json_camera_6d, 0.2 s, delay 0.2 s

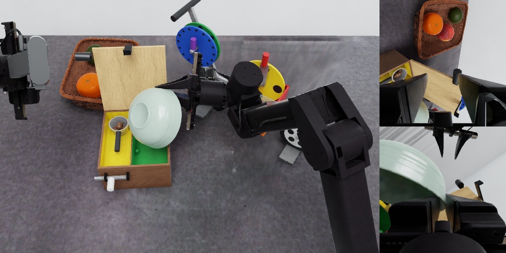R -65 -82 764, -99 -7 -12, 11 -95 -29, 6. L -297 -109 696, 21 -15 97, -4 -99 -14, 43. Camera 753, 1 -63 -78
{"right": {"position": [-0.065, -0.082, 0.764], "rotation": [0.097, 0.297, -0.950, 0.107, -0.952, -0.287], "gripper": 0.006}, "left": {"position": [-0.297, -0.109, 0.696], "rotation": [-0.978, 0.013, 0.210, -0.044, -0.989, -0.142], "gripper": 0.043}}

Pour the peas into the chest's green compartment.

{"right": {"position": [-0.068, -0.080, 0.759], "rotation": [0.065, 0.347, -0.936, 0.093, -0.936, -0.340], "gripper": 0.000}, "left": {"position": [-0.297, -0.109, 0.696], "rotation": [-0.978, 0.014, 0.209, -0.045, -0.989, -0.142], "gripper": 0.044}}
